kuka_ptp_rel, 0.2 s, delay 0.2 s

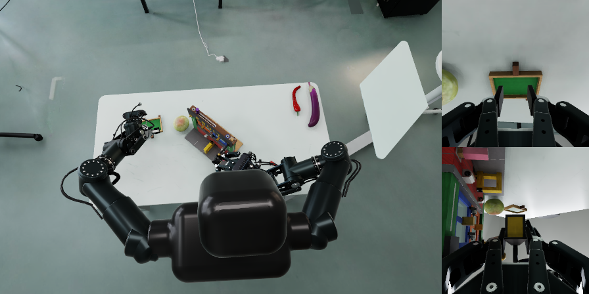R joints 70 -27 -18 122 -101 -6 -43, 297 21 175, 52 69 -50, -79 61 2, 31. L joints -72 38 10 -65 47 -29 29, 478 338 87, 38 5 -92, -12 99 1, 36. Camera 9 17 1214, 31 -1 -95, -7 -100 -1

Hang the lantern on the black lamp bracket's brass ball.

R: PTP_REL {A1 -0.97, A2 -0.33, A3 0.73, A4 0.01, A5 -0.47, A6 0.62, A7 0.24}
R: GRIP(0.0)
L: GRIP(36.4)
